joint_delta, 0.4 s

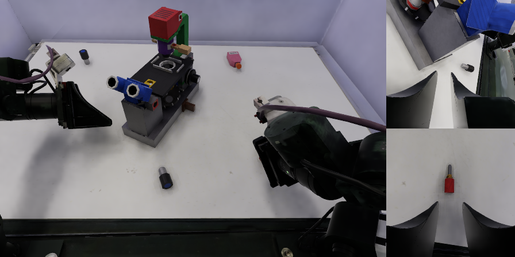R joints 53 38 22 -37 34 16, 170 -226 67, 74 5 -67, 31 -91 28, 40. L joints 4 94 34 14 75 3, 282 163 85, 25 -95 -19, -68 -31 66, 23. Camera -85 -25 483, 64 -4 -76, -3 -100 3

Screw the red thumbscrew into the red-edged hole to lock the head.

R478497465557486487499 L500500500500500500501
